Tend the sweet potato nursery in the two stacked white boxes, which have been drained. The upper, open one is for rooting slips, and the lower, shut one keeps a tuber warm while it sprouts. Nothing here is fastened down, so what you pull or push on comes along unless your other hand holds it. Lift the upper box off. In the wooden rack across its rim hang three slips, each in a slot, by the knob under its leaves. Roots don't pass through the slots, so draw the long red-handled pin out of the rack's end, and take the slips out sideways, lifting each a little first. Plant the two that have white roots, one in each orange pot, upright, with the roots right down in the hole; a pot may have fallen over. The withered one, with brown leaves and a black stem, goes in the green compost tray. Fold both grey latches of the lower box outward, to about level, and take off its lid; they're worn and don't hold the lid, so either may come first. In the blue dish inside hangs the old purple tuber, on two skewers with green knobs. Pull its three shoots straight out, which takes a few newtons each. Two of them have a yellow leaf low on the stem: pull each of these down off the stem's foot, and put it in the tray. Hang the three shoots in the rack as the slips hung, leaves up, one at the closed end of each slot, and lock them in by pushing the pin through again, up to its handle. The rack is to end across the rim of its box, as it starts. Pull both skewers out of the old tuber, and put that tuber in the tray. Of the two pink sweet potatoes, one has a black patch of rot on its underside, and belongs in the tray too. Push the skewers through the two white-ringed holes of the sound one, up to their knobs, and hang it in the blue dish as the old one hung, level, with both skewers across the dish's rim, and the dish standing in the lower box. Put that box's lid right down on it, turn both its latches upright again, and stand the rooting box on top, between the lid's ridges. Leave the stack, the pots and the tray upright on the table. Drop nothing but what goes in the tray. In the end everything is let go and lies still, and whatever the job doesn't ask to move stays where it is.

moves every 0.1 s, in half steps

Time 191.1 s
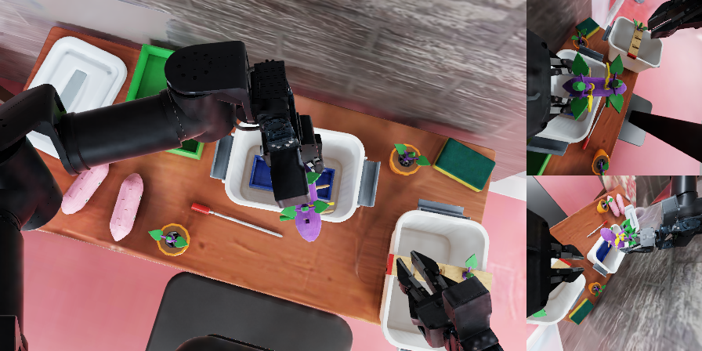C580 R554702251465564568589499546018e593654136 L519715286522592467403519488042e427659275

R379454535502436495505 L491508469492528496490
R381452536502438495505 L491510469492528496490
R384450537504438494505 L490510467492528496490
R383446542505436496500 L491510469492528496490
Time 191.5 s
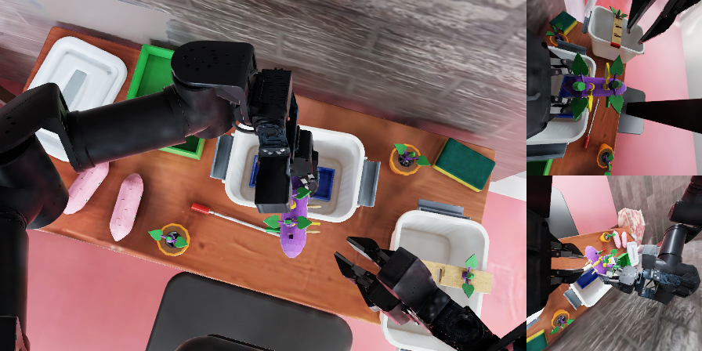C580 R530695255441566547562500578023e607659164 L517717280517589458403522507042e429659276

R383448542505432496500 L491508471493526498490
R380446545505430496500e491524704 L490508474493524498490
R403454538505442496500e485508670 L496504484496514500490e510488509
R427464532507456497500 L500504496e504486509
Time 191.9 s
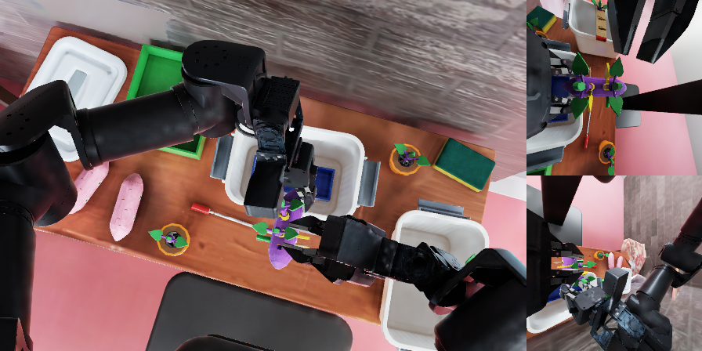C580 R511688260428566521527499596024e606664193 L515718275512587452405524518042e432659277

R467480521506480498500
R490494508
hold
hold
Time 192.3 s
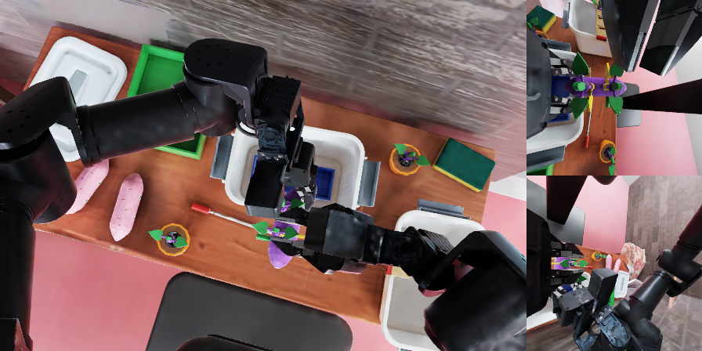C580 R508686262427566518521497598024e605664200 L515718275512587452405523519042e432658277

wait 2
R485522506497502493500
R467544510495504487500
R471542507497500493500
R485536501
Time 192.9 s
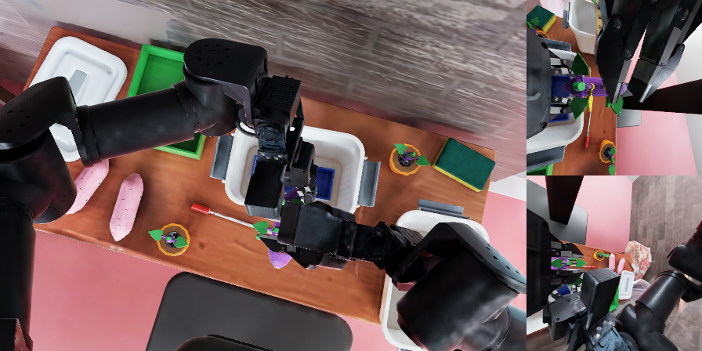C580 R504693263431571517523498597024e601666205 L515718275512587452405523518042e432658277

R500524500499500498477
R503512497497500499477
R502502499500500500486
R500502500500500500495
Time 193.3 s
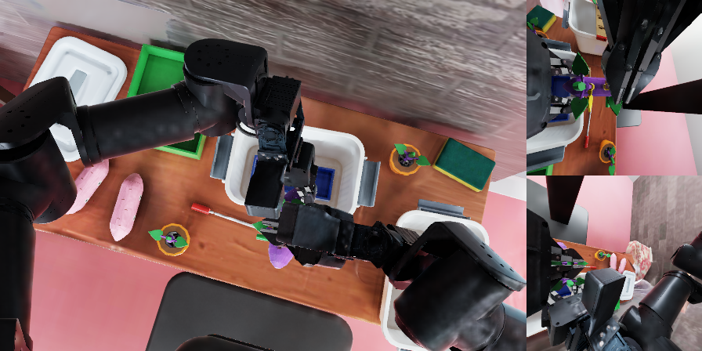C580 R504696263432571517522498597006e601666205 L515718275512587452405523519042e433658277

R500502500500500500495
R500502500500500500495
R501500504496502500495
R502498506490502502495
R500492506493502503495
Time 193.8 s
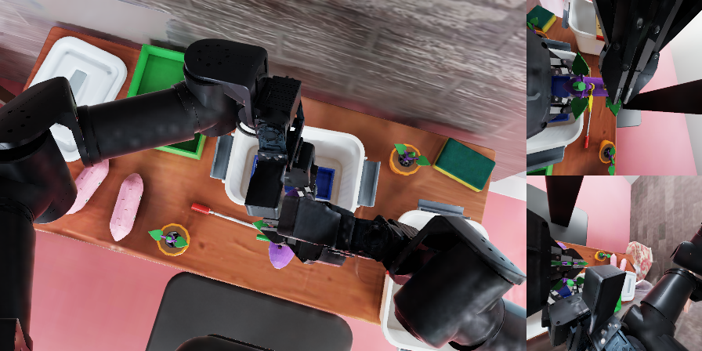C580 R504696264432571515523502597006e600666206 L515718275512587452405523518042e433658277

R497484503
R494480502
R494476502
R496484501
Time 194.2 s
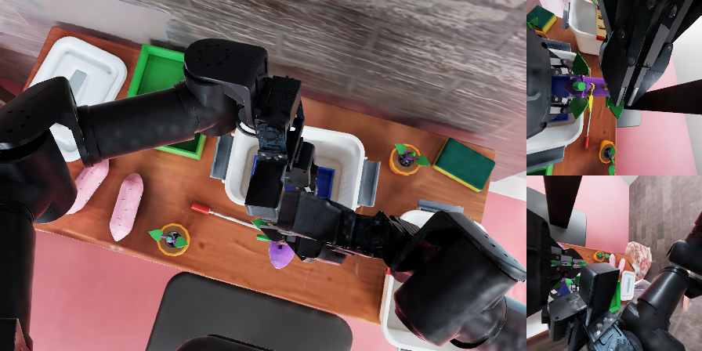C580 R504693264432571515524503597006e599667207 L515718275512587452405523518042e433658277

R496492501
hold
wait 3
R499468496 L499490496500498500490
R500438494 L500482494500496500490
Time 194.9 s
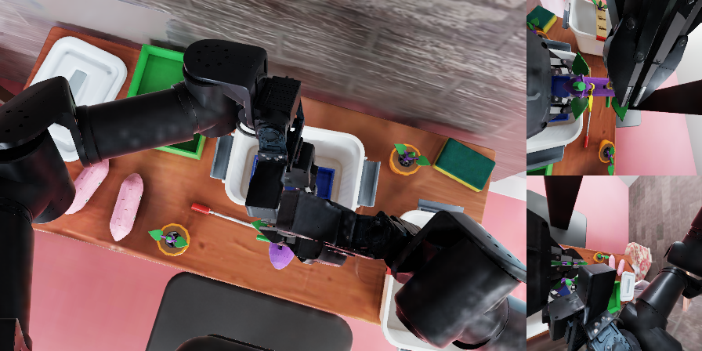C580 R504689263432572514524504597006e598667208 L515717275512587453404523518042e431657277

R526414488507504506495 L501452480503486501490
R553410476507508508495 L503426469505476502490
R573438466505508507495 L504452460506464500490
R573458466505506509495e566464409 L503496458506456498490
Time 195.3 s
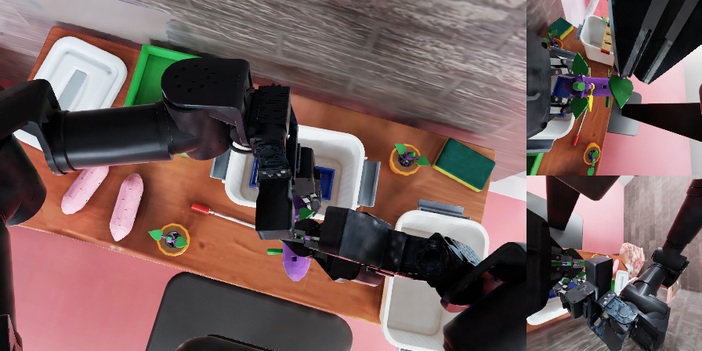C580 R513673258428567518526502597006e603664202 L517708270521589461402522497042e422657275

R578482462502506506495e576446384 L499538451503450501490
R583492465501506504495 L501554451503448501490
R580502457500504504495 L499566445503446501490
R579508455499504503495 L498574443501444502490
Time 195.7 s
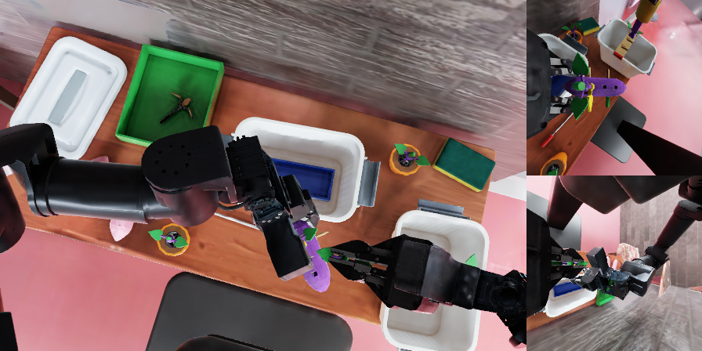C580 R528669251425562522528499596006e614653177 L517718264534591477412523459042e414665266

R575514455496502501495 L500576442498444501490
R570516454495502504495 L500576442498444501490
R564516459495502504495 L500574444498444501490
R556516462496504506495 L501574446498444501490
